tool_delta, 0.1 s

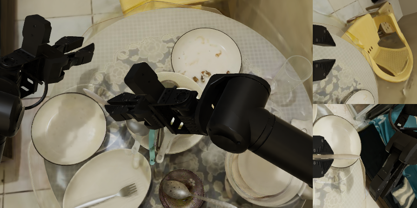R -105 801 251, -71 67 22, 44 18 88, 9. L -183 796 412, 40 67 63, 84 0 -53, 27. Camera 954, 0 95 31, 100 0 0

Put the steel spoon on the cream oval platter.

R499469507509496489491 L500500500500500500499
